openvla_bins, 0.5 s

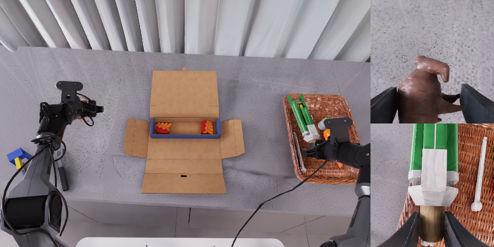R 396 67 784, -12 -6 99, 99 -11 11, 22. L -349 -56 888, -7 -14 99, 100 0 7, 59. Camera 854, 0 -49 -87

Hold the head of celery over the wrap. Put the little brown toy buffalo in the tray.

85 130 123 149 102 97 0 175 130 123 125 147 169 50
